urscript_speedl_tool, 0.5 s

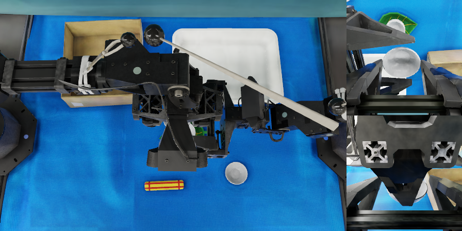R 6 586 166, -100 0 2, 2 1 100, 70. L 9 579 166, 0 100 0, -100 0 1, 55. Camera 798, 0 96 28, 100 0 0

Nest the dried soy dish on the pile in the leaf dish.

speedl(in_tool([-0.002, 0.004, -0.058, -0.01, -0.01, 0.00]), a=5) # right
rq_move(1) # right
speedl(in_tool([0.000, 0.000, 0.001, -0.01, 0.00, 0.00]), a=5) # left
rq_move(202) # left
